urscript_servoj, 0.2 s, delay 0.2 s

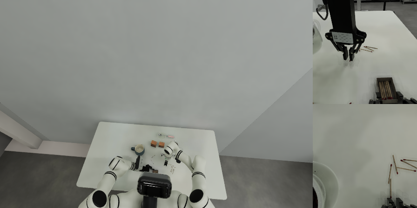R joints 54 105 -132 -62 54 76 158, 323 -137 25, 0 0 -100, -95 32 0, 10. L joints -67 -122 -98 35 75 -68 158, 251 -17 16, -6 -78 -62, -100 8 1, 31. Camera -43 -13 1319, 62 -3 -79, -1 -100 3
servoj([0.9460, 1.8374, -2.3029, -1.0896, 0.9474, 1.3214, 2.7660]) # right
rq_move(214) # right
servoj([-1.1635, -2.1209, -1.7061, 0.6127, 1.3089, -1.1824, 2.7546]) # left
rq_move(126) # left

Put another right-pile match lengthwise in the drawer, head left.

servoj([0.8825, 1.8188, -2.3240, -1.0966, 0.9308, 1.2788, 2.7346]) # right
rq_move(210) # right
rq_move(132) # left
